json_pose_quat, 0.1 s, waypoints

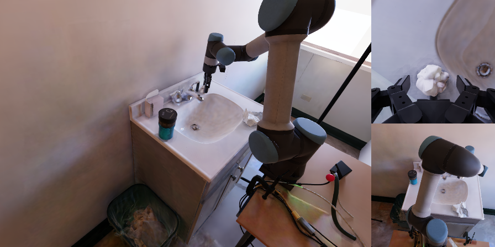R 565 -174 30, 0 0 -100, -64 77 0, 75. Camera 28 716 626, 44 -61 -65, -74 -66 12
{"arm": {"position": [0.565, -0.174, 0.030], "rotation": [0.000, -0.342, 0.940, 0.001], "gripper": 0.075}}

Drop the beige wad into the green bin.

{"arm": {"position": [0.565, -0.174, 0.023], "rotation": [-0.002, -0.342, 0.940, -0.001]}}
